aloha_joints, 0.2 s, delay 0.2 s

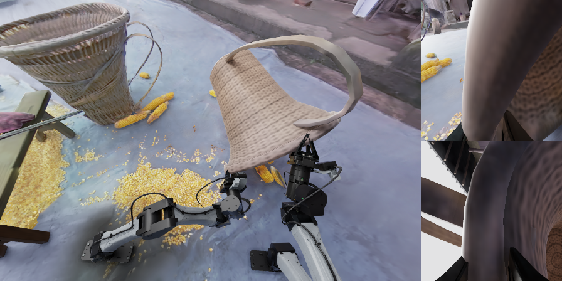R joints 5 47 36 46 15 78, 289 -367 472, 81 -18 55, 53 -16 -83, 27. L joints -74 146 109 55 -82 28, 310 -149 202, 99 13 4, 14 -97 -18, 21. Camera -86 -66 900, 63 1 -77, 5 -100 2
[-1.299, 2.554, 1.902, 0.962, -1.432, 0.490, 0.21, 0.092, 0.823, 0.634, 0.798, 0.257, 1.357, 0.27]

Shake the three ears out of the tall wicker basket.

[-1.256, 2.442, 1.785, 0.501, -1.305, -0.006, 0.00, 0.242, 1.002, 0.861, 0.700, 0.380, 1.189, 0.00]
